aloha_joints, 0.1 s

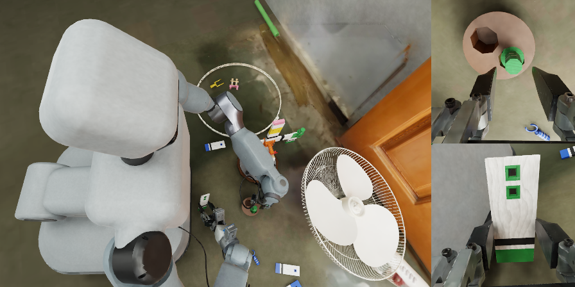R joints 150 -46 114 81 34 14 -50, 108 -16 133, -46 77 -44, 88 33 -35, 42. L joints 27 -75 41 -74 -148 -33 -71, 359 -31 87, -10 -12 -99, 94 -34 -5, 36. Camera 159 -190 1290, 1 38 -93, 100 -3 0
[0.472, -1.311, 0.717, -1.293, -2.583, -0.574, -1.235, 0.36, 2.613, -0.799, 1.982, 1.422, 0.586, 0.245, -0.870, 0.41]

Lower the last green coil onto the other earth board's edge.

[0.477, -1.320, 0.717, -1.269, -2.585, -0.564, -1.224, 0.37, 2.613, -0.799, 1.982, 1.422, 0.586, 0.245, -0.870, 0.00]
